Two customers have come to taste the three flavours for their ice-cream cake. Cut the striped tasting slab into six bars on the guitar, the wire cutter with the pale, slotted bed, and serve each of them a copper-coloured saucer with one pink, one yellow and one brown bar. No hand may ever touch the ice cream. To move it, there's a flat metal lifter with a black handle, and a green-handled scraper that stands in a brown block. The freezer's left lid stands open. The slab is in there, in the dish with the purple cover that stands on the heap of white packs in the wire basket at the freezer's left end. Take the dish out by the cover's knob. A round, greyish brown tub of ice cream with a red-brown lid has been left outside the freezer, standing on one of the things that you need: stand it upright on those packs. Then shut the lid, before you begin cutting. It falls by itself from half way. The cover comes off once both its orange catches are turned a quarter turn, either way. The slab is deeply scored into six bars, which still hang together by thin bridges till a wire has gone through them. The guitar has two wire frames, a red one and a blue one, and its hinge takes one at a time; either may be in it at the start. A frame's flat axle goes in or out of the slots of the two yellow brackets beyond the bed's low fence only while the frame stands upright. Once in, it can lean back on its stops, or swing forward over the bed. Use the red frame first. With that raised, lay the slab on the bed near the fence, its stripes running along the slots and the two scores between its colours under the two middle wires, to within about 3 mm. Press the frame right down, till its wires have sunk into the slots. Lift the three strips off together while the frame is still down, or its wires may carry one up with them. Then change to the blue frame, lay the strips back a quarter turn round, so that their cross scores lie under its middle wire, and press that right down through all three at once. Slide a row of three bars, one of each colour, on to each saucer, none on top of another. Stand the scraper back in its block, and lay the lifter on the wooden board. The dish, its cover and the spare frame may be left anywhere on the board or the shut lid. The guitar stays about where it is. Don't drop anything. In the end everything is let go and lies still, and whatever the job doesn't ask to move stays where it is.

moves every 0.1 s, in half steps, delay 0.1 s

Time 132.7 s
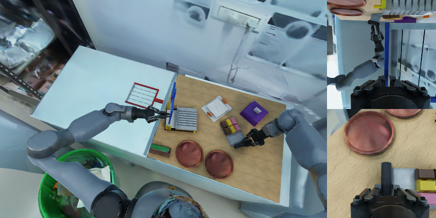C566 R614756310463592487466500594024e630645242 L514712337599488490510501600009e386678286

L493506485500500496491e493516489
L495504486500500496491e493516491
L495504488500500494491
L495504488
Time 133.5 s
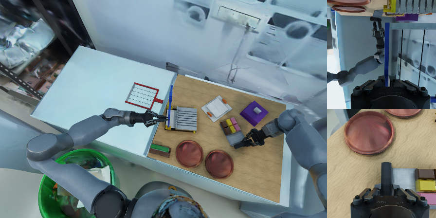C566 R614756310463592487466500594024e630645242 L512714333598482491509500600009e385681284

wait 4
L500514500
L502530500
L500534502
L498528504
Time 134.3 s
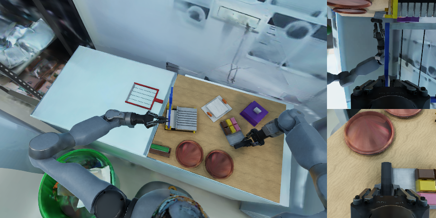C566 R614756310463592487466500594024e630645242 L512717332598482491510500600009e386681285

L499524506
L500524504
L498526504
L498528502
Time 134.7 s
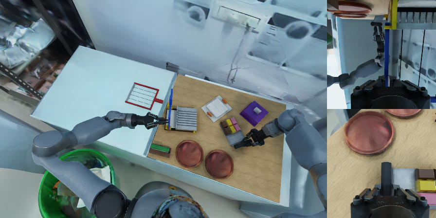C566 R614756310463592487466500594024e630645242 L512722333598482491509500600009e387683287

L500528502
L500528504
L498518504
L498506502
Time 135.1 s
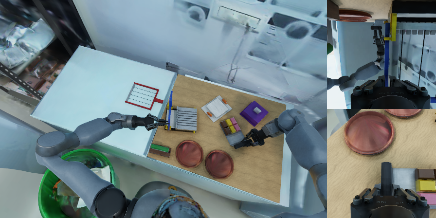C566 R614756310463592487466500594024e630645242 L512727333598482491509501600009e388687288

L490502503
L482502503
L480504506
L488504505
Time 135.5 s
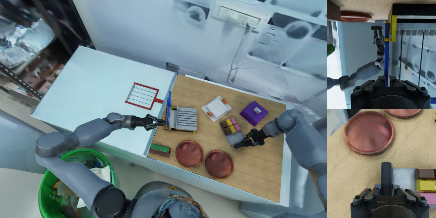C566 R614756310463592487466500594024e630645242 L510727333598482491510501600009e387687287

L488504505
L486504505
L484504505
L484504503
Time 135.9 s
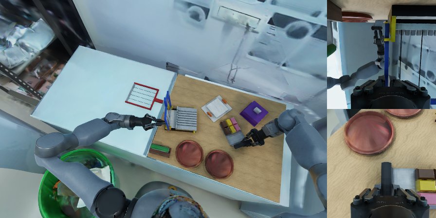C566 R614756310463592487466500594024e630645242 L509727333598482491510501600009e387687286

L484504503
L490504505
L496504504
L498502502
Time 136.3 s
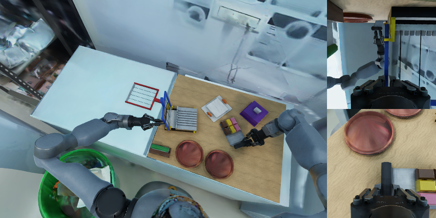C566 R614756310463592487466500594024e630645242 L507727333598482491510501600009e386687286

L496502502
L498502502
L498502502
L498502502
L498502504
L498502504
L498502502
L498502502
L498502502
L498502502
R500488500 L498502502500498502523
R500476500 L498502502498498500523
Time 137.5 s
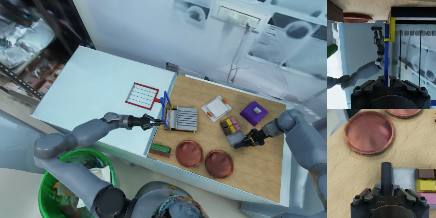C566 R614756310463592486465500594024e630644242 L507728333598482491509500600010e386687285

R494472504 L500500500498500500519
R491470511502504500490 L502500498500502500505
R481472512 L474490500501502508500
R473472514504504500490 L448480504501500516500
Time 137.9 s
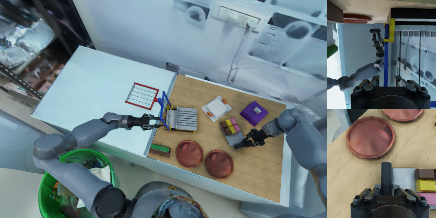C566 R612753309463591485467502594024e629643241 L505728333598484491509502600030e385686284

R459470517504506500490 L450480504501506518500
R451466518504508500490 L471488492497516516500
R443464517502508500490 L483502491496520520500e505482512
R437462517502508500490 L485512491496522526500e509482517
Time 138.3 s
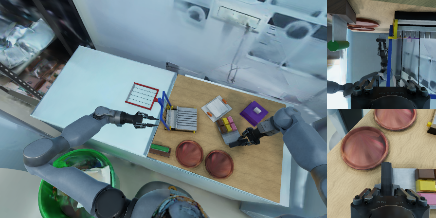C566 R604749310462592487472502596024e628639240 L497726332599497484516505599030e382683279

R433464518504508500490 L491512489500522528507
R433464518504508500490 L495510488502522526507
R433466516502508500490 L499508484502522528507
R431468518502508500490 L500504482504520528500
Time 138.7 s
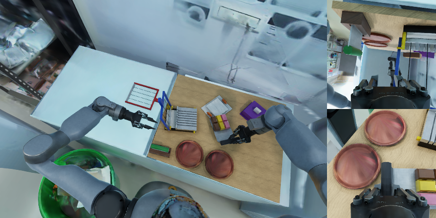C566 R590744311461592489478503598024e624634240 L495730329593517467531511594037e384680282

R431472518502510500490e470466506 L500500480506518528505
R431472516504510500490e468466507 L504500476508518529500
R433476514502510500490 L508496475512516529505
R433478514502510500490 L510496473514514529500
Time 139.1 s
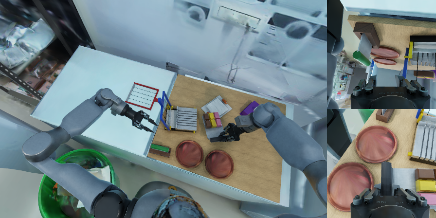C566 R576740313460591491486504599024e619629242 L494732325582539458539515591042e385678284

R431480516502508500490 L510496471516512529505
R429480516502508500490 L509496469518510529500
R429484516504510500490 L507496467520504528500
R429484516504510500490 L507496467520500526500
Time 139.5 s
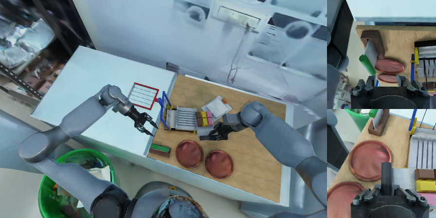C566 R561738315460591493494505600024e615626245 L494733320567562459541514590047e385675284

R431488514502510498490 L507498463520498526500
R431492516502510498490 L507500461522496526500
R459492511 L506498471513500515500
R465496511502504500490 L507502469513498513500
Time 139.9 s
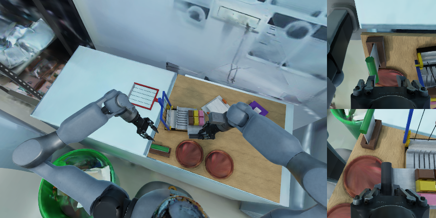C566 R548738316460592496501505600024e610623249 L495733314555578471536508593047e383674280

R461498515502508500490 L501510470516492519500
R461496511 L505502465513496515500
R475496510 L505504469511494513500
R479498512504504500490 L504508474511492511500
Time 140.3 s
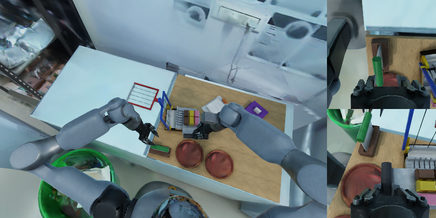C566 R541739317460592497504506600024e607623251 L495735309547586482530504595047e382674279

R481496512 L504508472509496509500e500486496
R485494509 L502506478507496509500e502468496
R487494511502502500490 L500504482507496507500
R489494511 L499500492504500504500
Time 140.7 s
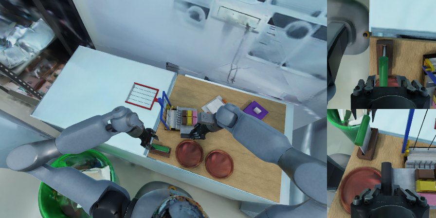C566 R537740317460592497506505600024e606623253 L495737305542590489525500597047e382671278

R489494511 L500498496
R489494513504502502490
R489494513
R489496511502502500490
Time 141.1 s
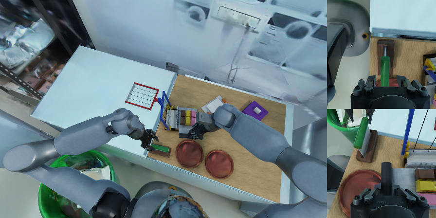C566 R535741317460592498507505600024e605623254 L495737304541591490525499597047e382667277

R493494511 Le502482498
R497490510e508506497 Le502482498
R499490512e510504495
R499490512
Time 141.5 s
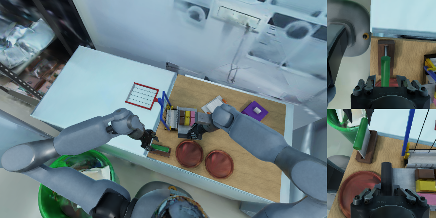C566 R534741317460592498508506600024e605624254 L495737304541591490525500597047e382665277

R499490510
R499490512
R499490512
R499490512
R499490512
R499490512
R501492508
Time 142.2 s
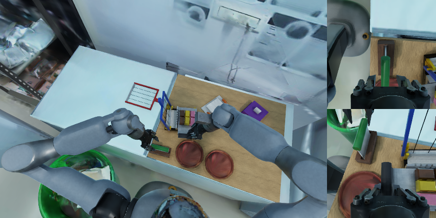C566 R534741318460592498508506600024e606624254 L495736304541591490525500597047e382665277

R500494506
R498496504
R498496504
R500496504
R500498504
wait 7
L508520499
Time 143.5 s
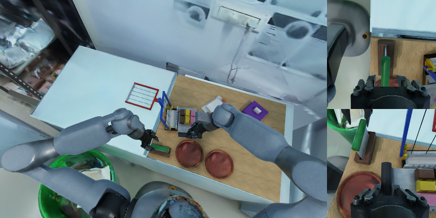C566 R534740319460592499508505600024e606624254 L495736304541591490525500597047e382665277

L518540497
L517548489498500502488
L517544487498500502488
L509526489498500500491e513474511
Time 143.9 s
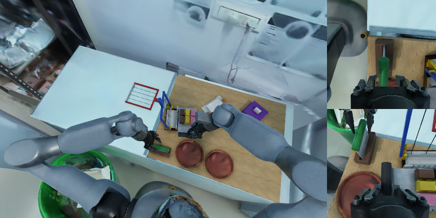C566 R534740319460592499508505600024e605624254 L499743304541591491525499597041e384663280

L499510492498502500461e506478501
L498500500502500502463
L500500500500500500476
L500500500500500500478
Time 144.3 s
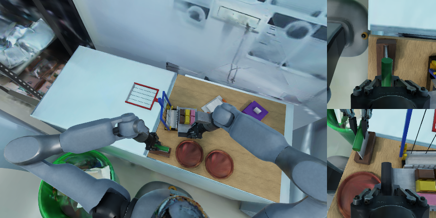C566 R534740319460592499508505600024e605624254 L500745303541591490525499597021e386660281

L498500498500500500478
L498500500500500500478
L500492498
L500482498
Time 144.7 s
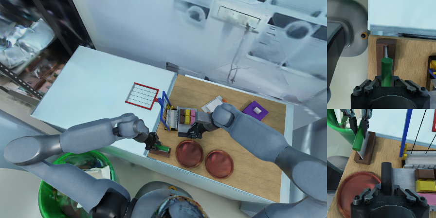C566 R534740319460592499508505600024e605624254 L500745303541591490525499597021e386660281

L500476500
L500476500e503472494
L500478502e505466492
L498478504
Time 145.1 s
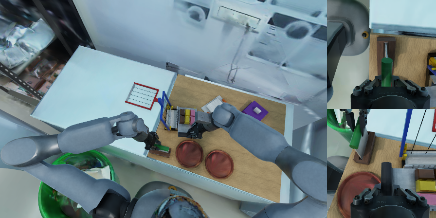C566 R534740319460592499508505600024e605624254 L500741303541591490525499597021e386657280

L500478502
L500478500
L500484502e505474494
L500494502e506474496
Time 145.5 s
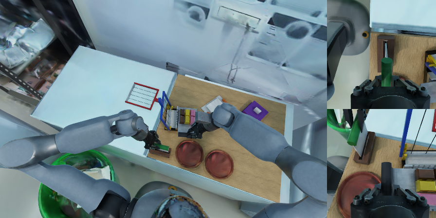C566 R534740319460592499508505600024e605624254 L500737303541591490525500597022e386654279

hold
hold
hold
hold
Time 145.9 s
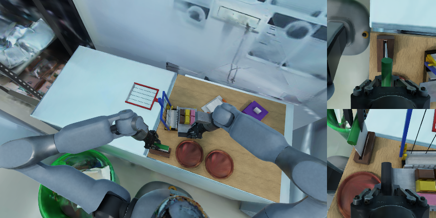C566 R534740319460592499508505600024e605624254 L499737303541591490525499597022e388650278

L518462523496494502490
L536424545490490503490
L549408558490488503490e574394522
L556412549488486503490e583392513
L549428554492488503490
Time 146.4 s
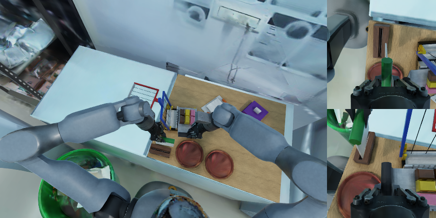C566 R534740319460592499508505600024e605624254 L508722309540590485518508598022e398636282

L541444561494492500490
L533460561494494500490e573442512
L533464561494494500490e579438505
L528472568496494502490
